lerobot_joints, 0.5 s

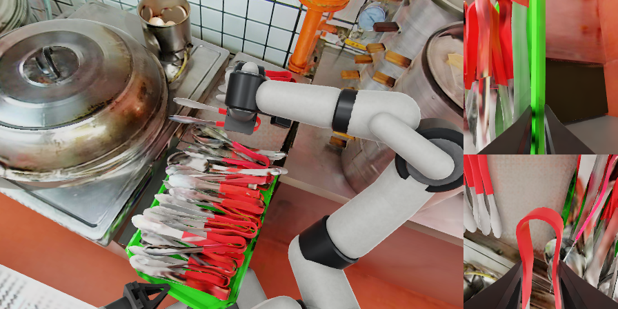R joints 14 147 64 -124 -76 -68 18, 483 -216 189, 32 -21 -92, -74 55 -39, 32. L joints 54 41 40 -146 8 -72 -78, 224 101 -9, 8 -89 -44, -30 40 -87, 10. Torso joints 528. Base. Camera 125 27 764, 42 -27 -87, -44 -90 7
{"right_j1.pos": 13.9, "right_j2.pos": 146.6, "right_j3.pos": 64.3, "right_j4.pos": -124.3, "right_j5.pos": -76.1, "right_j6.pos": -67.7, "right_j7.pos": 17.7, "right_grip.pos": 36, "left_j1.pos": 54.3, "left_j2.pos": 41.2, "left_j3.pos": 39.6, "left_j4.pos": -145.8, "left_j5.pos": 7.9, "left_j6.pos": -71.6, "left_j7.pos": -78.4, "left_grip.pos": 11, "t1.pos": 527.6, "forward.pos": 0.0, "left.pos": 0.0, "turn_left.pos": 0.0}

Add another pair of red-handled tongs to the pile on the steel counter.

{"right_j1.pos": 12.7, "right_j2.pos": 150.3, "right_j3.pos": 50.6, "right_j4.pos": -119.7, "right_j5.pos": -81.1, "right_j6.pos": -52.2, "right_j7.pos": 19.3, "right_grip.pos": 0, "left_j1.pos": 54.3, "left_j2.pos": 41.2, "left_j3.pos": 39.6, "left_j4.pos": -145.8, "left_j5.pos": 7.9, "left_j6.pos": -71.6, "left_j7.pos": -78.4, "left_grip.pos": 0, "t1.pos": 527.6, "forward.pos": 0.0, "left.pos": 0.0, "turn_left.pos": 0.0}
